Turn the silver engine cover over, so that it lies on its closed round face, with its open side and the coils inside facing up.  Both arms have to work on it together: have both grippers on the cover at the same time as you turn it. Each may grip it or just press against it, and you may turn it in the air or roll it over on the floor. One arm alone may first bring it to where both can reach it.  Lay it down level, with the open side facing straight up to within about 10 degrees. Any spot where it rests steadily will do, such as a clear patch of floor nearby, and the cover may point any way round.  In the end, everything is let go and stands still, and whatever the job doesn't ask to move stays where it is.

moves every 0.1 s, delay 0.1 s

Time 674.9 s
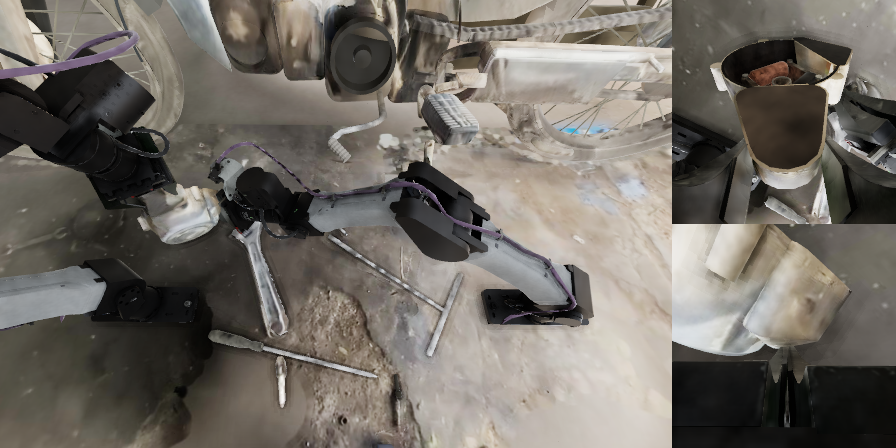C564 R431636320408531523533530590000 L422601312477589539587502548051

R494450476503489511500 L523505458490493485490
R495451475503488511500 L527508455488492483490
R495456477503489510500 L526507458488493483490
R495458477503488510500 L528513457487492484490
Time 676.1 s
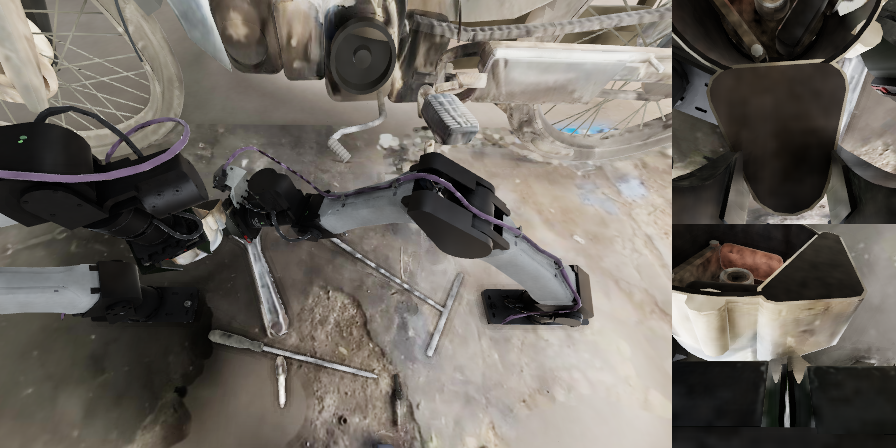C564 R436634309405529505515535593000 L439615286490598518585499552051

R497464484505490509500 L515526481492492495490
R498464486505490510500 L514525484494492495490
R498464486504490510500 L512526485495492495490
R496462489504492510500 L508517490497493496490
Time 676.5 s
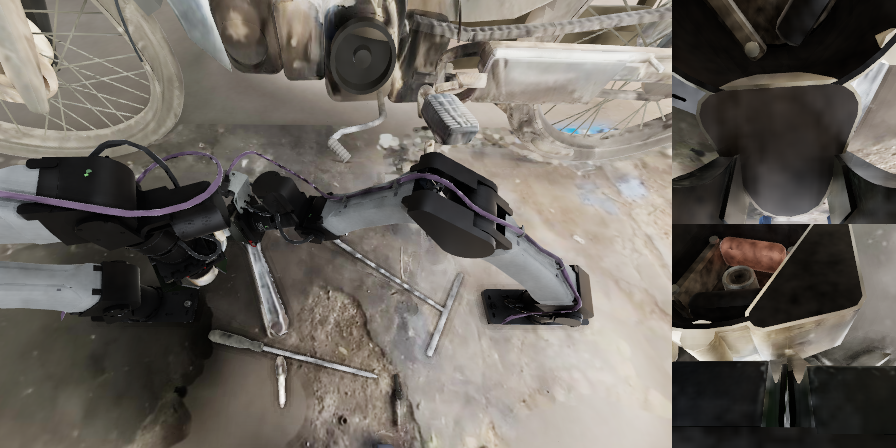C564 R438635307404529500511535593000 L443625280491599510584502553051

R496463490504493510500 L508514494497493495490
R496464491504493509500 L507512495497494495490
R496465492504494509500 L507513494497495495490
R496466492504494509500 L507511495498495496490
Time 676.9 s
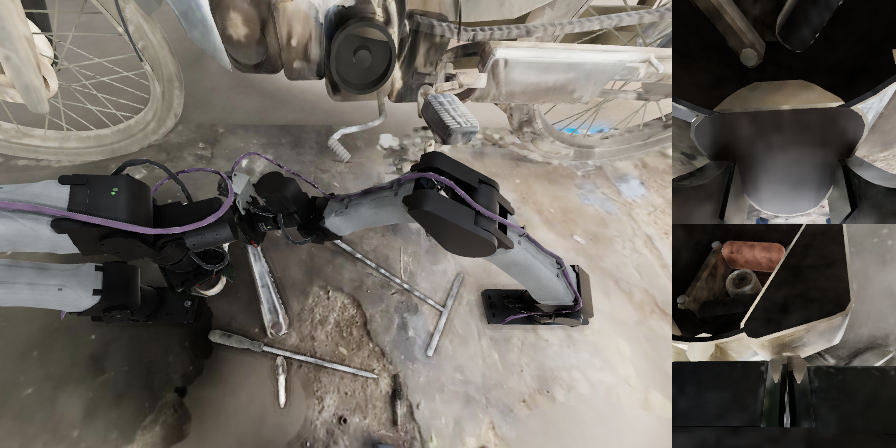C564 R438635307404529499509535593000 L444629279493599507584502555051

R496466492504494509500 L507509496498495496490
R496467493504494508500 L507508496498495496490
R496468493504494508500 L507507496498496495490
R496468492504495508500 L507507495498496496490
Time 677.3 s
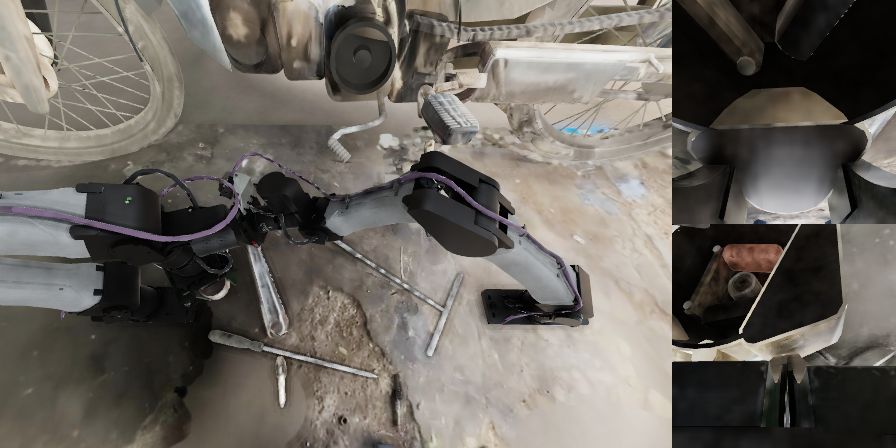C564 R438635306404528498508535593000 L444632278493600506583502556051

R496469492504495508500 L507506496498497496490
R496469493504495508500 L506503496498497496490
R496469494504495507500 L506500497498497496490
R496469493504495507500 L505499497498497496490
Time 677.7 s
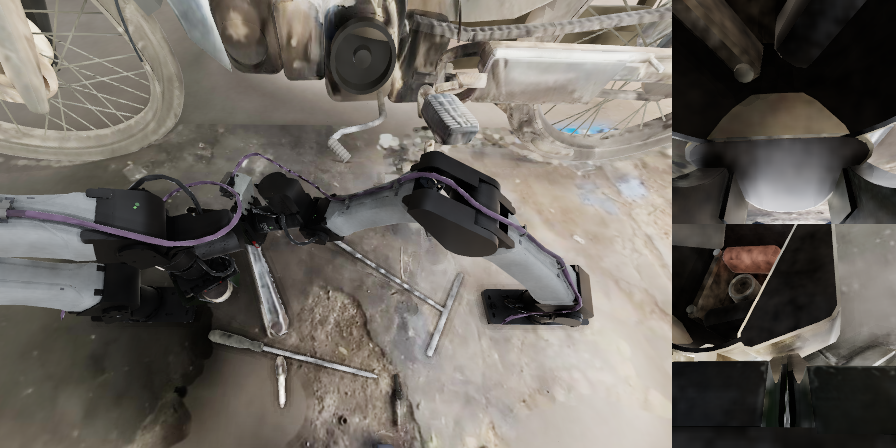C564 R439635306404527498508534594000 L445634277494600505583502556051

R496469493504495507500 L505499498499497496490
R496469493504495507500 L505499498499497496490
R495469494504495507500 L505498498499497497490
R495469493503495507500 L504498498499497497490
R495469493503495507500 L504498498499497497490
R495469493504495507500 L504498498499497497490
R495469493503495507500 L505498498499497497490
R495469493503495507500 L504498498499497497490
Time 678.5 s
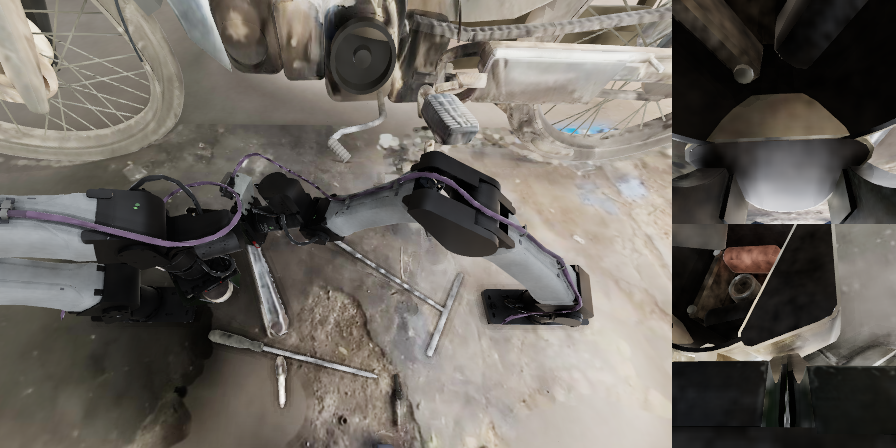C564 R439635306404527498507534594000 L445634278494600505582502557051

R495469493503495507500 L504498498499498497490
R495469493503495507500 L503498497498498497490
R495469493503495507500 L503498497498499497490
R495469494503496507500 L503498497498499497490
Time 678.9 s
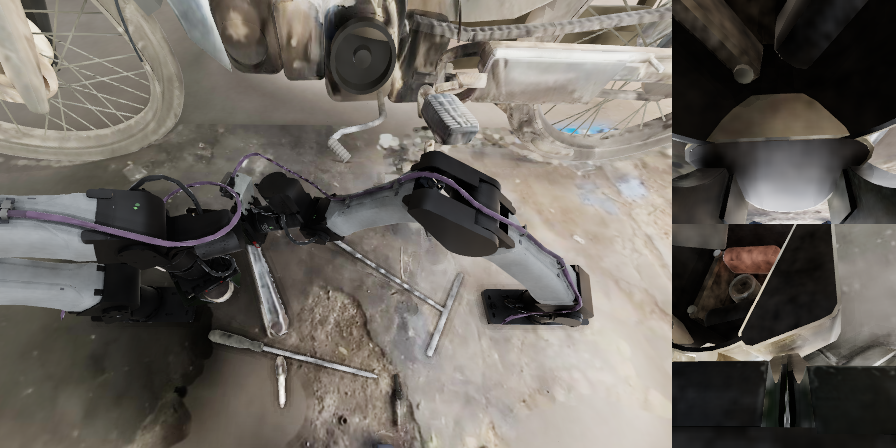C564 R439635306404527497507534594000 L445634278494600505582502557051

R495471494503497507500 L503498497499499497490
R495474494503497506500 L503498497499499497490
R494478494502497506500 L503498498499499497490
R494479494502498506500 L503498497498499497490
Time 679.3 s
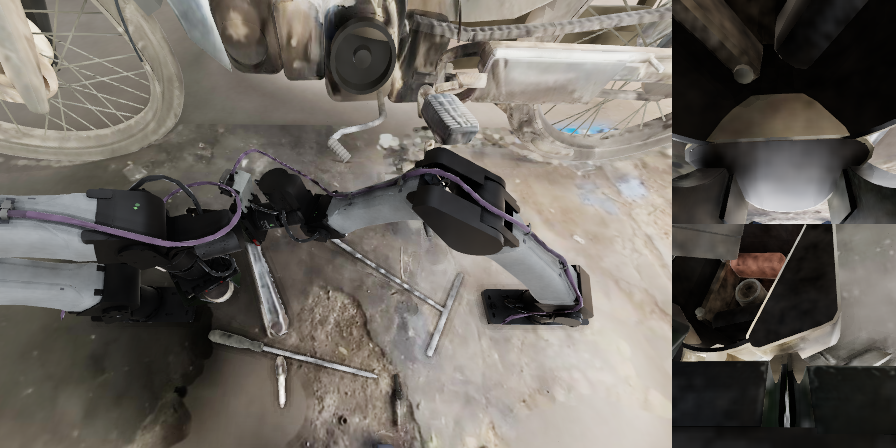C564 R439633306404526496505533594000 L445634278494600505582502557051

R494479494502498506500 L503498497498499497490
R494479494502498506500 L503498497499499497490
R494479494501498506500 L503498497499499497490
R494479494501498506500 L503498498499499497490
R494479494502498506500 L503498497498499497490
R494479494502498506500 L503498497498499497490
R498475496502498506500 L502499498499499498519
R502471499501498506500 L501500499499499498519
R507467497501498506500 L501498499499499498525
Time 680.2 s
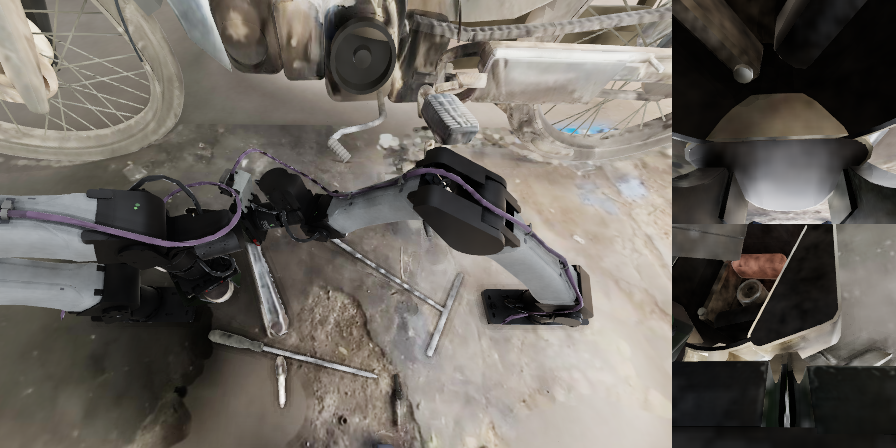C564 R440629306403525495503533594000 L445634278494600505582502557070

R511468496501499505500 L502497499499499498509
R516472492501499504500 L502481500499499498505
R520479489 L501466501
R514489492 L502467501
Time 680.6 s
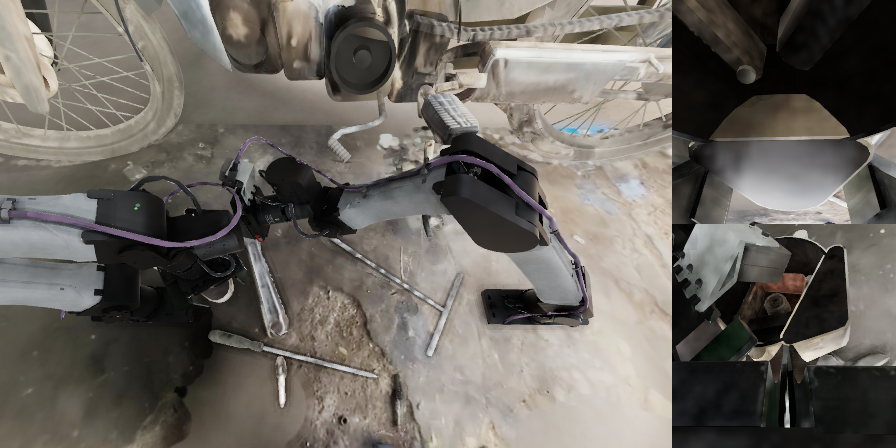C564 R445620303403522494501532595000 L445632278494600505582503558076

R514494490 L499460504502504498500
R515496487 L491458505505508502500
R516499486 L491460506506509502500
R513495484 L489461510510512503500
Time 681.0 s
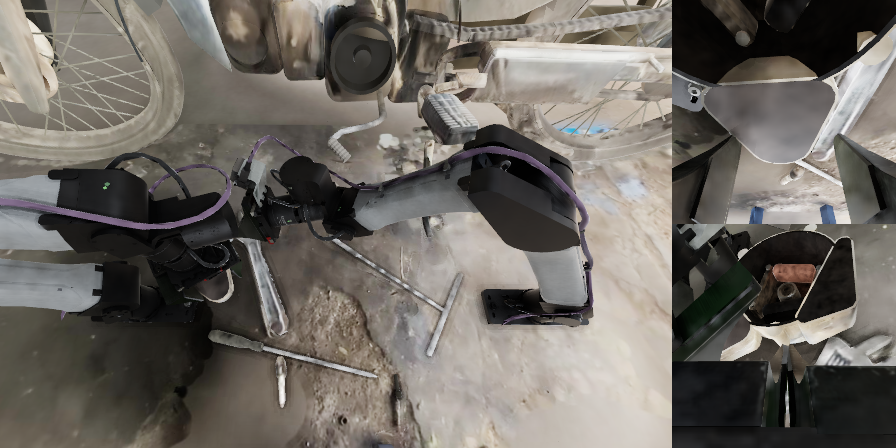C564 R451619300403522493501532595000 L447621280496600508584498554076

R512493483 L484464511512516505500
R511496486 L482463514515520506500
R507498490 L483461517517522505500
R501499496500503501500 L481463520518522506500
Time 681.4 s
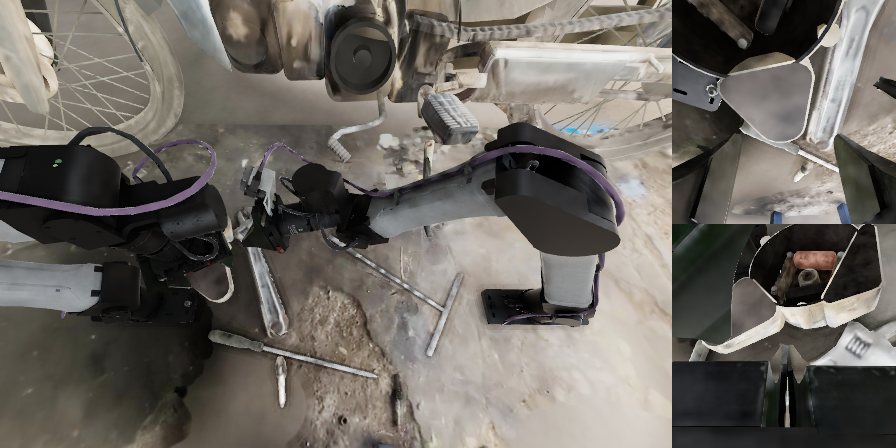C564 R455617295403521491498532595000 L444611283494597523593496538076

R499502500500504500500 L480464523518522506500
R499503501500504500500 L478465526519522506500
R499503501500504500500 L478466527518521505500
R499502501500504500500 L481472522515517504500
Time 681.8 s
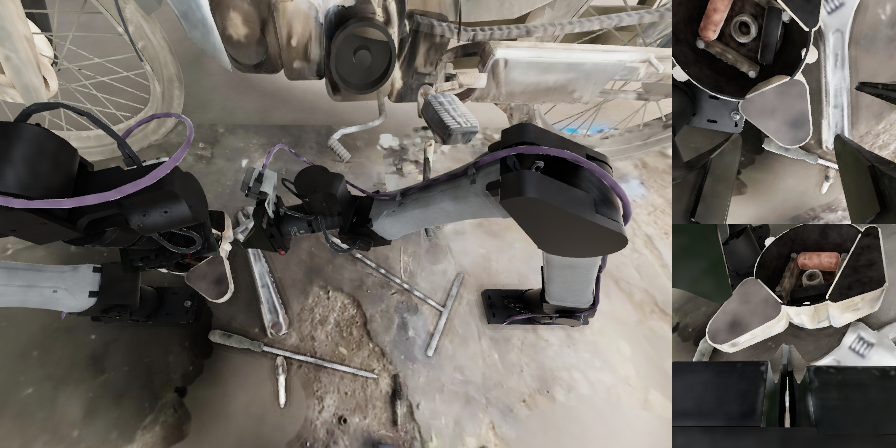C564 R456617295403521491498532595000 L440604288496593537598497519076

R498502501500504500500 L483475521512513504500
R498502501500503500500 L485478520510510503500
R498502500500503500500 L487478519509509501500
R499502500500503500500 L489479517508508500500
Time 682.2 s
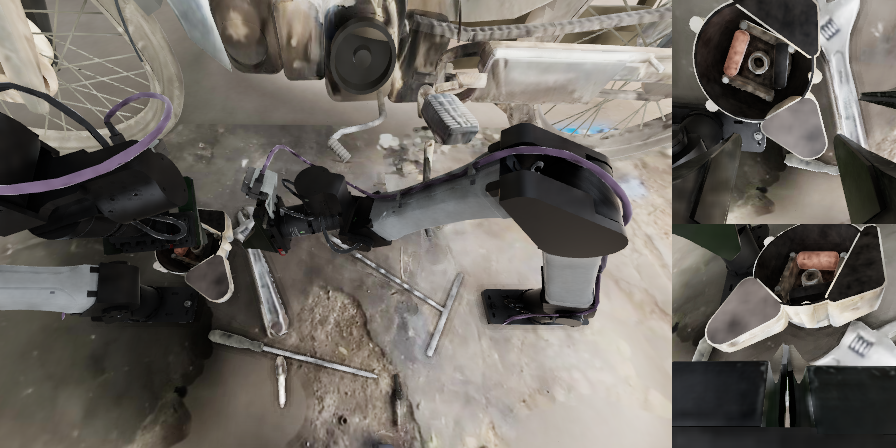C564 R456617295403521491498532595000 L435600294496589545600501508076

R499502501500503500500 L492481514507507499500
R499502501500503500500 L494482513507506499500
R498502500500503500500 L496483512507505498500
R498502500500503500500 L497482512507505497500
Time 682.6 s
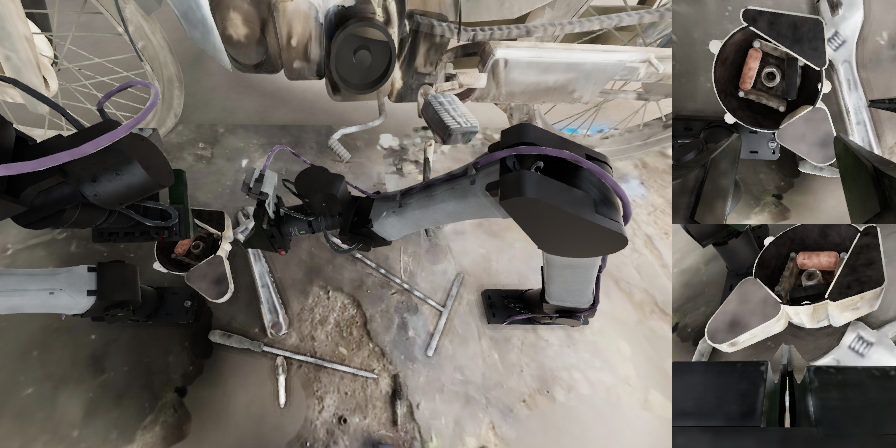C564 R456617295403521491498532595000 L433599296495588547600504503076

R498502501500503500500 L497482513507504496500
R498502501500503500500 L499483512507503495500
R498502501500503500500 L501485509506503495500
R498502501500503500500 L503486507506502495500
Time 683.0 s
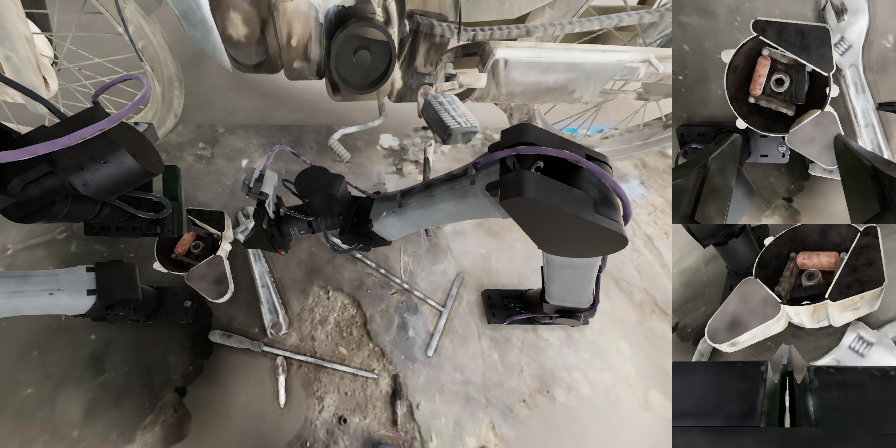C564 R456617295403521491498532595000 L431598297495588548600505500076

R498502501500503500500 L504486507506501495500
R499502500 L504486507506500494500
R499502500 L505487507506500494500
R500502500 L504487507505500494500
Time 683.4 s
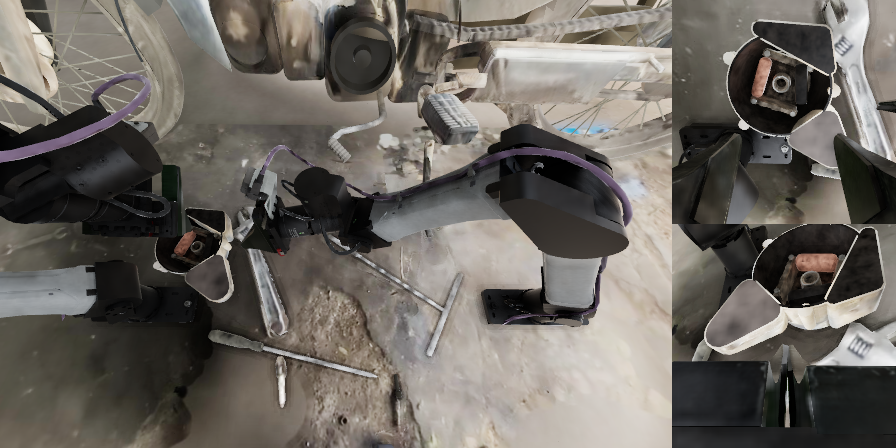C564 R455616295402520493500531595000 L431597297495587548600506499076

R500503501 L504487507505500494500
R500503501 L505487506505500494500
R501503500 L505487506505500494500
R501503500 L505487506505500494500
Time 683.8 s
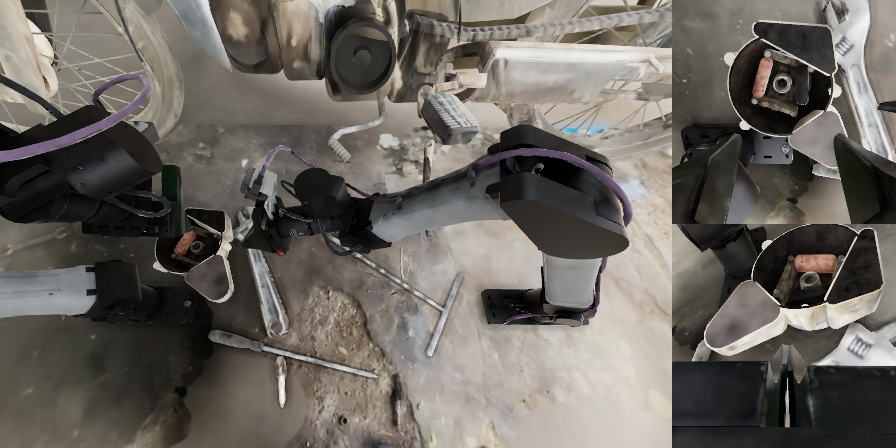C564 R455616295402520494500531595000 L430597297495587548600506499076

R501503500 L505487506505500494500
R500503500 L505487506505500494500
R500503500 L505487506505500494500
R500503500 L504489506505499494500
R500503500 L503494504504499496500
R500503500 L502497503502499498500
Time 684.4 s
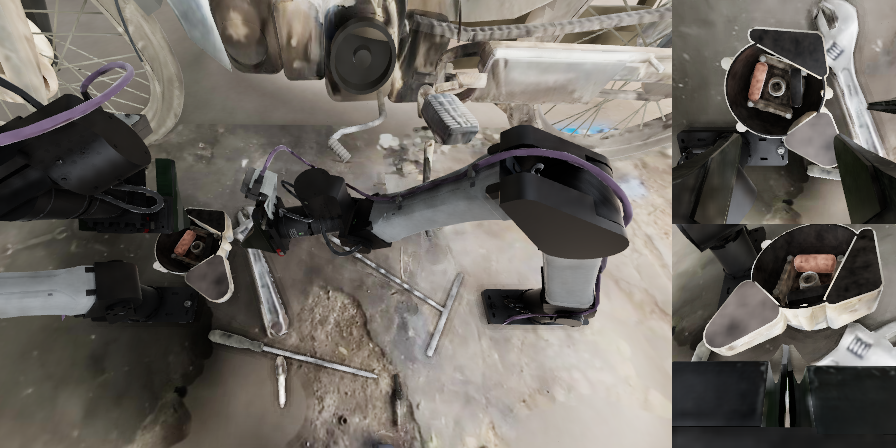C564 R455616295402520494500531595000 L431594298499586551600502499076

R500503500 L502499502
R500503500 L502499502
R500503500 L502499502
R500502500 L502499502
R500503500 L502499502
R500502500 L502499502
R500502500 L502499502
R500502500 L502499502
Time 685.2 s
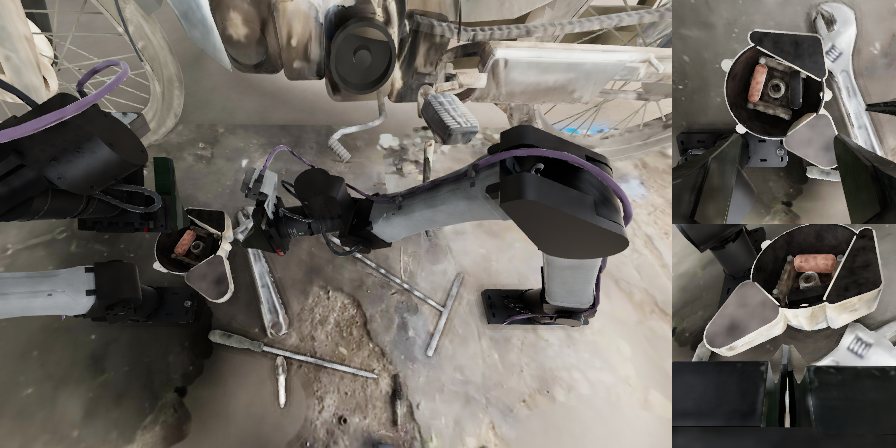C564 R455616295402520494501531595000 L431594298499586552600501499076

R500502500 L502499501
R500502500
R500503500
R500502500
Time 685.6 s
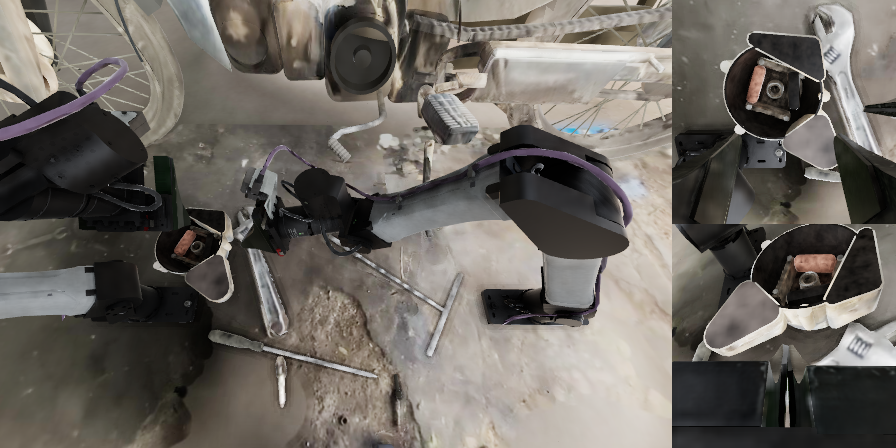C564 R455616295402520494501531595000 L431594299500585552600501499076

R500502500
R500502500
R500502500
R500502500
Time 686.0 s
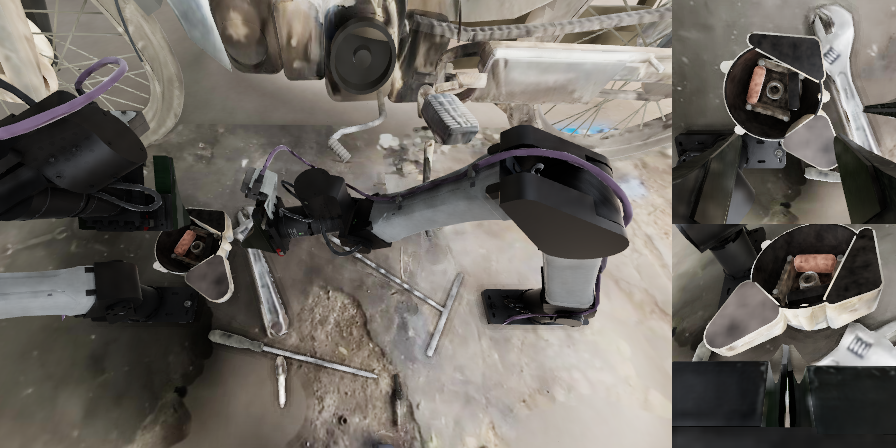C564 R455616295402520494501531595000 L432594299500585552600501499076

R500502500
R500502500
R500502500
hold
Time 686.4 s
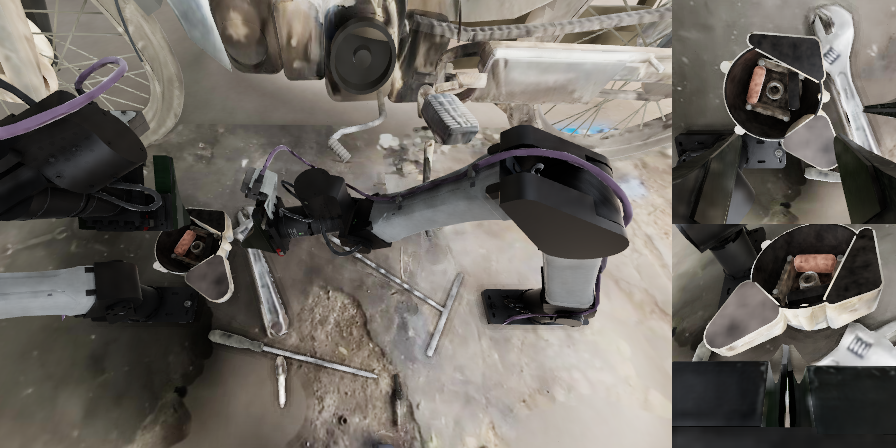C564 R455616295402520494501531595000 L432594299500585552600501499076

R500502500
R500502500
R500502500
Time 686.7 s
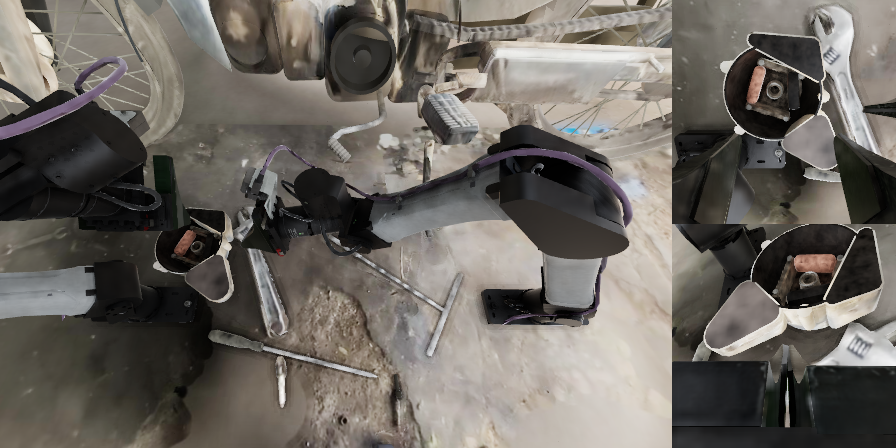C564 R455616295402520494501531595000 L432594299500585552600501499076

done
